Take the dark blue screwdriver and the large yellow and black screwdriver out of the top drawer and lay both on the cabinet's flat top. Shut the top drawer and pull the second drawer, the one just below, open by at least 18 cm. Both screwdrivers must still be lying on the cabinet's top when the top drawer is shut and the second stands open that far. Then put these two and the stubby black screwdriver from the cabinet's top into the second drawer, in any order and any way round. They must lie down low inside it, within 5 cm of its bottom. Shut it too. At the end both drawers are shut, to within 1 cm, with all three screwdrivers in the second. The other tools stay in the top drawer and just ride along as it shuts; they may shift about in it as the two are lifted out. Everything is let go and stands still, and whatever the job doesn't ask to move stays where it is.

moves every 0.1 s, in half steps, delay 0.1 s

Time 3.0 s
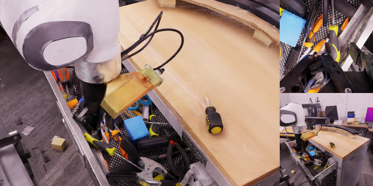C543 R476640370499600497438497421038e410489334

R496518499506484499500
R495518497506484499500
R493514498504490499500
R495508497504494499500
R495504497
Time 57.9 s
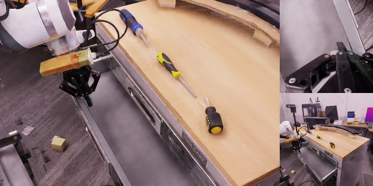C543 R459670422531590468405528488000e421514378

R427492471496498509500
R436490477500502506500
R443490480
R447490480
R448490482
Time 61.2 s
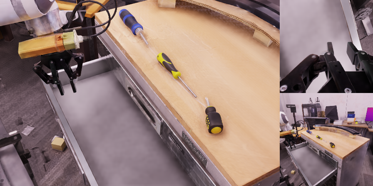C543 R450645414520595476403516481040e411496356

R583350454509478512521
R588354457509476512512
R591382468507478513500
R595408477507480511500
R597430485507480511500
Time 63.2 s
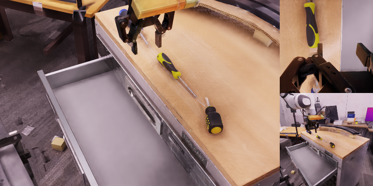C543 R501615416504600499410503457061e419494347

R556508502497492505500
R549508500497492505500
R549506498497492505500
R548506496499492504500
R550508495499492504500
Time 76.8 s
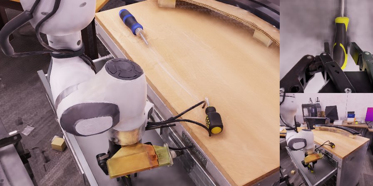C543 R487679368499600500405499469045e448514350

R516508500
R514508498
R510508499
R504506501
hold
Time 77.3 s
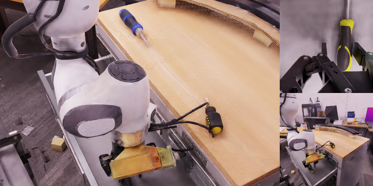C543 R490680367499600500405500470049e449515350

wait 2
R495496497
R488496493
R488496493
R488496493
R490496494
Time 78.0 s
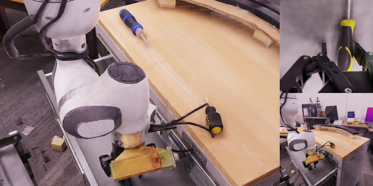C543 R489681367500600500405500470049e449515350

R493496496
R493496498
R495496497
R498494499
R500494500
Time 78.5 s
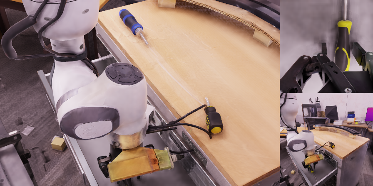C543 R488681367500600500405500470049e449515350

R500494500
R500494500
R500496500
hold
hold
hold
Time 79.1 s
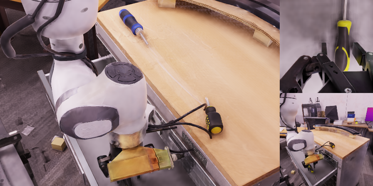C543 R489680367500600500405500470049e448514350

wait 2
R498476500498502500500
R498452500
R498408499498506500500
R497372497498510500500
R499346488498514500516
R499332482498516500516
R501330471498516500513
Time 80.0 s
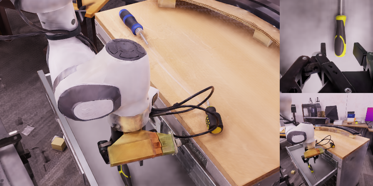C543 R490664367500600501404500473056e437503345

R503334462498516500500
R506338457498516500500
R507342457498518500500
R524348465498518500500
R540352469498520500500
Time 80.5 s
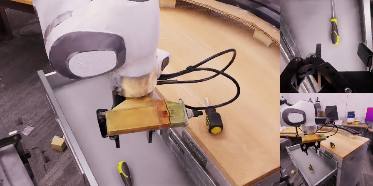C543 R493635360500600501402500480065e415490332

R564386485498518499500
R584420499498518499500
R595450509496516501500
R575478510497512503500
R583498516497512503500
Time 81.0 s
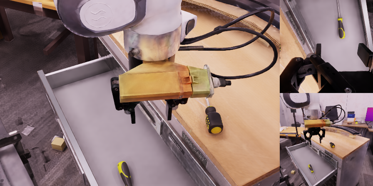C543 R503615358502600502401502488065e406487327

R592512522497512505500
R605518529497514505500
R590518528497512505500
R589520531499512504500
R583520532499512504500
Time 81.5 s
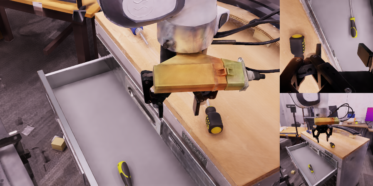C543 R517614360502600500400502492065e416490331

R578518531499512504500
R572518531499512504500
R565518527499510504500
R547516523501510504500
R540516521501510504500
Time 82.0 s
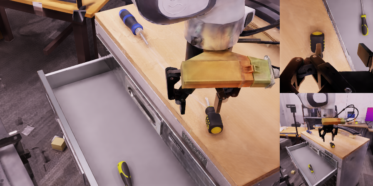C543 R527615363502600500400502495065e424493335

R536514520501508504500
R536514520501508504500
R536514518499508504500
R536514518499508504500
R534516518499508504500
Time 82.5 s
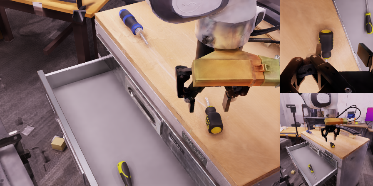C543 R531615365501600500400501496065e428495337

R531516517500508502500
R525516516500508502500
R518514514500508502500
R516514512501508504500
R514512513501506504500
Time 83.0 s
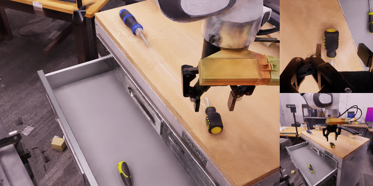C543 R533616365501600500400501496065e430496338

R514514513501506504500
R513512511
R508510508
R504506507
R501500504
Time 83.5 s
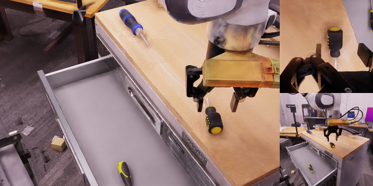C543 R535617366500600500400500499065e432498339

hold
R498496499
R497496497
R495498497
R496498499
R496498499
R496498499
R496498499
R496498499
R496498499
R496498499
R496498499
R496498499
R496500499
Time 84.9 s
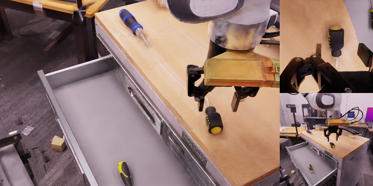C543 R535617367499600500400499499065e433498339

hold
hold
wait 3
R508518500500496498500
R515536500500492498500
R516552500500490498500
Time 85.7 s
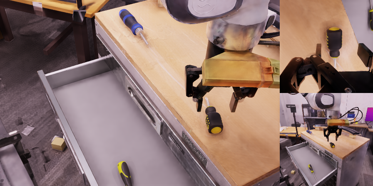C543 R534618366499600500400499499065e432498339

R521564501500492498500
R521554503500494498500
R519550503
R520544505
R520536505
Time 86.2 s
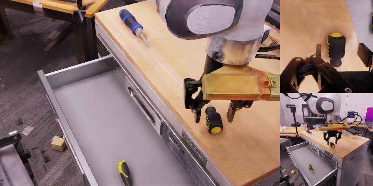C543 R534625366498600499400498496065e435500341

R518530506
R518522506503498497460
R518516506503498497460
R518514506503498497460
R517512504501498498460
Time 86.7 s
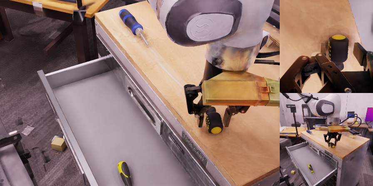C543 R535628366498600499400498495047e437501341

R517512504501498498460
R515512502501498498467
R513512503501500498470
R511512501500500498470
R509512502500500500470
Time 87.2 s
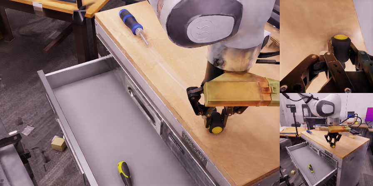C543 R536628366500600500400500495031e437501341

R506512500
R504512501
R504512501
R504512501
R504500501
R502490501
R502480501
R502472500
R500474500
R496478499
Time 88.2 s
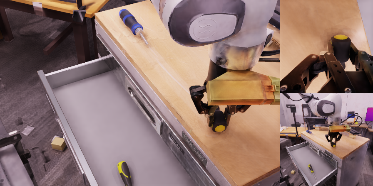C543 R538627367501600501400501495031e437502341

R491480496
R489482497
R489484497
R491486496
R493490496
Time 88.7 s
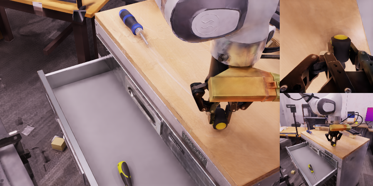C543 R537625367500600500400500494031e437501341

R495496497
R497500497
R497504497
R499504496
R499504496
R499504496
R499502496
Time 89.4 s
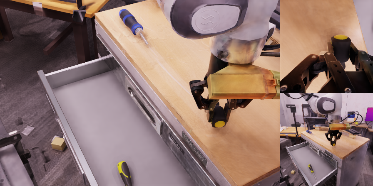C543 R537624367499600500400499494031e436501341

hold
hold
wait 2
R494478500500498498490
R484456500
R452452506500494498490
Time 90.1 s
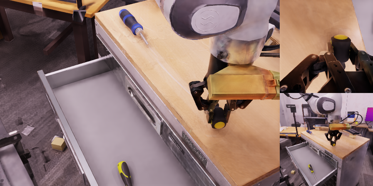C543 R537623366500600500400500493031e434499340

R422456512500492500490
R399466518500492502490
R390478520500492502490
R388488521500492500490
R390492520500492500490
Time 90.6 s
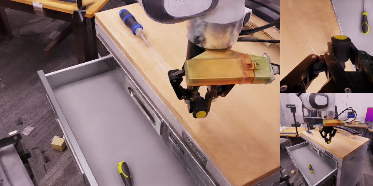C543 R524618368499600499401499489031e426494337

R418494517
R422494518503496497490
R421496520503494495490
R413496522503494495490
R429494520501494496490
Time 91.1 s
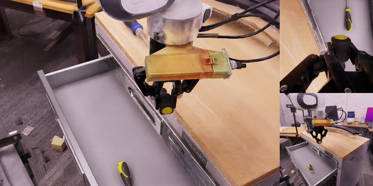C543 R508618370498600499401498484031e415490334

R428502525503494495490
R428510527503494495490
R421520531503492495490
R439516526501494496490
R448528530501494496490
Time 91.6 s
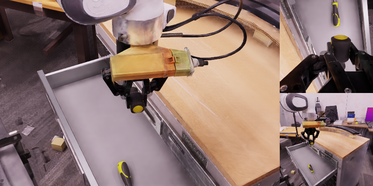C543 R493621374498600499402498479031e408488331

R457540534503494495490
R459556540503494495490
R470546535503494497490
R480558536
R490570540501496498490
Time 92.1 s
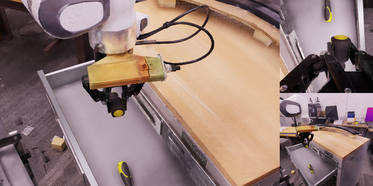C543 R483629378500600499403499474031e407488332

R492584548502496500490
R496570542
R498578540502498500490
R504582538502498500490
R504592540
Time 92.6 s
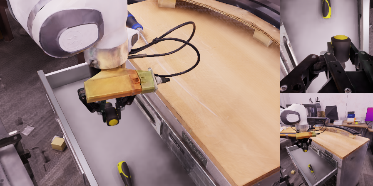C543 R479641382500600498405500470031e415491339

R505576536
R510582532
R515588527
R517598525
R516582523
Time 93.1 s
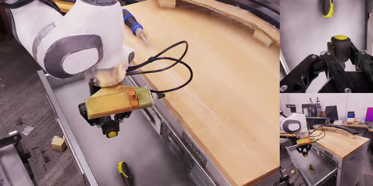C543 R478655384501600498405500468031e425497348

R516588523
R518586522
R518584520
R517568518
R517560516
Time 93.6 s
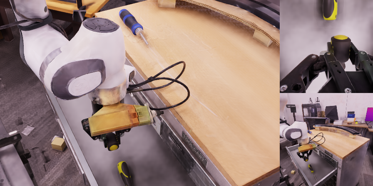C543 R478669385500600498405500468031e434505356

R517552516
R515548517
R515540517
R512536515
R512534515
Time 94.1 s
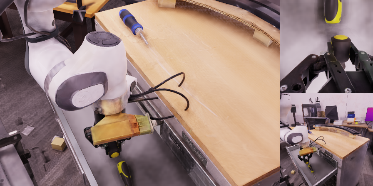C543 R478676385500600498405500469031e440511359

R512528515
R512526513
R512524513
R512520513504502501523
R512518513504502501523
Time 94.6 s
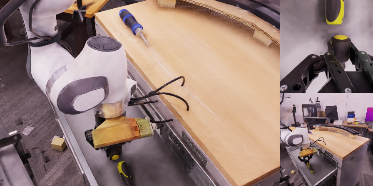C543 R478679385500600498405500469031e441513360

R511514512504502499523
R511514512504502499515
R509514510502502500506
R509514510
R508512508
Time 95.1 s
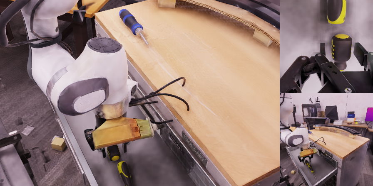C543 R479680386500600499405500469054e442514360

R506510507
R505506503
hold
hold
hold
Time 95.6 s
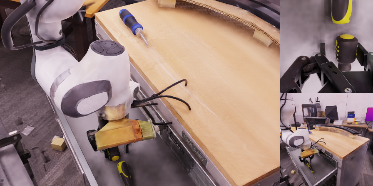C543 R480681387500600499405500470054e444516361

R491496498
R486496495
R486496495
R488496493
R490496494
R492496494
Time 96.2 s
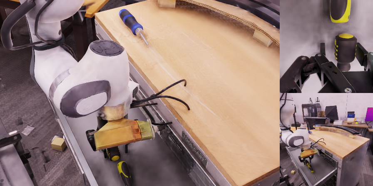C543 R479681387500600499405500470054e444516361

R492496494
R492496494
R493496496
R495494497
R498494499
R500494500
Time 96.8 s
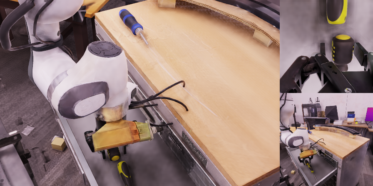C543 R478682386500600499405500470054e444516361

R500494500
R500494500
R500494500
hold
hold
hold
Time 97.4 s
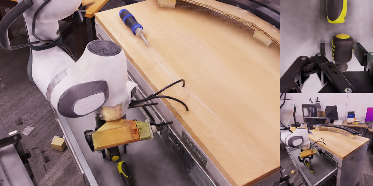C543 R479681386501600500405500470054e443515360

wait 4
R501476498
R501452498500498500500
R500408498
R496372501500494502500
R484348517499492502515
R474338534500492502515
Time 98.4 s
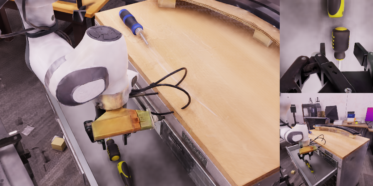C543 R479670388500600500405500470055e436507356

R460346554500490500512
R449358567500492498500
R445370576498492499500
R445376582498492499500
R449380583498492499500
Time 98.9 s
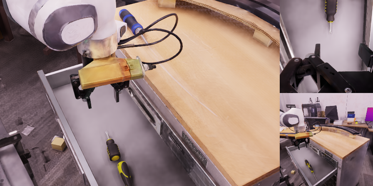C543 R471643400500600500406500465068e417493346

R456380588500494498500
R469384597500494500500
R480388608
R503416607500496500500
R523442604500496500500
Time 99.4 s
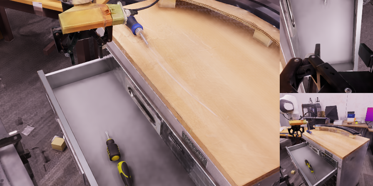C543 R462622418501600500408500461068e405489340

R536464598
R538488575497496503500
R551504576
R560514580
R570518589496496499500
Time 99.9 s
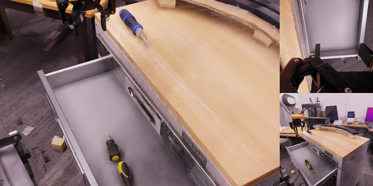C543 R465613432500600501408500460068e407490344

R565520574496496499500
R567522576496496499500
R572522579496496499500
R580522585495494497500
R570522571495496497500
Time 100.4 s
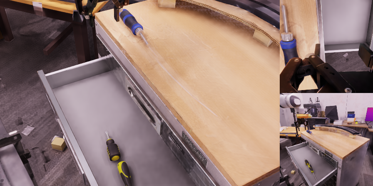C543 R474613446499600502409500458068e416496354

R569524569495496497500
R568524563496496499500
R567524561
R566524555495496497500
R560524547495496497500
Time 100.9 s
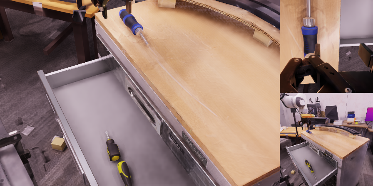C543 R481614456499600502410500457068e423501361

R550524533495496497500
R546522525495498497500
R542522520495498497500
R542520518495496497500
R542520518495496495500
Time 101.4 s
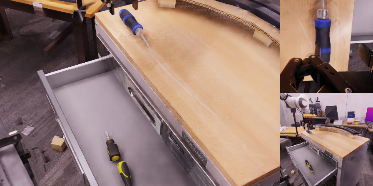C543 R485615462498600502410499456068e427506365

R542522518495496495500
R542522518495496497500
R541524514495498497500
R537524509495498497500
R534524504497498497500
